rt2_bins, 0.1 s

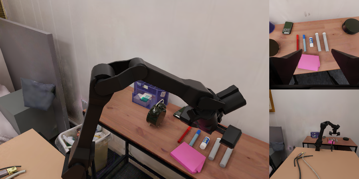R 370 -279 139, 58 -7 -81, -13 -99 -1, 85. Camera -196 -361 604, 69 51 -51, 60 -80 2

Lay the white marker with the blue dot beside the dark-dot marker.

0 128 128 129 128 128 128 1
